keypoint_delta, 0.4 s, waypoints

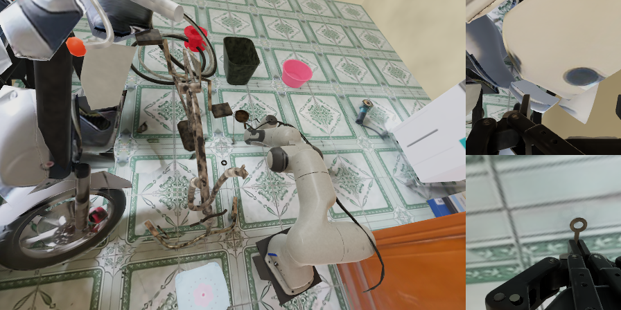R 375 1184 816, -1 97 25, -100 -1 0, 4. L -786 389 -22, -16 89 43, -94 0 -35, 87. Camera 1218, 16 86 49, 98 -19 0

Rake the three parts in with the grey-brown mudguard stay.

R501498436499500496508501496
